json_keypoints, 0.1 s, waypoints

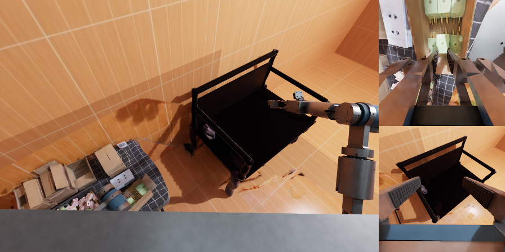R 639 -398 468, 76 1 -65, 0 -100 -1, 93. L 288 330 75, 12 12 -99, -65 -74 -17, 21. Base. Camera 54 1 1048, 61 1 -79, 1 -100 0
{"right": {"points": [547.3, -399.4, 545.6, 638.4, -341.9, 468.3, 638.9, -454.7, 467.3]}, "left": {"points": [273.8, 315.4, 193.2, 274.9, 314.8, 71.5, 301.3, 345.2, 78.4]}, "base": [0.0, 0.0, 0.000]}

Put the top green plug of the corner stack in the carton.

{"right": {"points": [547.6, -399.4, 546.1, 638.3, -342.0, 468.3, 638.9, -454.8, 467.5]}, "left": {"points": [272.7, 312.4, 193.0, 279.6, 319.7, 73.0, 292.7, 334.4, 76.3]}, "base": [-0.3, 0.1, 0.001]}
